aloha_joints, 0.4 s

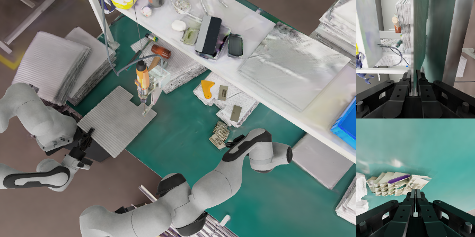R joints -11 63 6 -56 25 91 -2, 676 -271 71, -35 55 -76, -84 -54 0, 2. L joints 5 -58 -144 -155 -3 116 -104, 122 189 58, 88 48 0, 0 -1 -100, 7. Camera 325 -323 1369, 16 23 -96, 83 -56 0
[0.088, -1.006, -2.510, -2.709, -0.049, 2.023, -1.815, 0.09, -0.188, 1.100, 0.099, -0.980, 0.441, 1.583, -0.027, 0.02]

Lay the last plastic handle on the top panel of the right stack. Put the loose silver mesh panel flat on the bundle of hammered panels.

[0.049, -0.961, -2.468, -2.743, -0.027, 2.003, -1.810, 0.00, -0.188, 1.094, 0.099, -0.985, 0.439, 1.583, -0.026, 0.00]
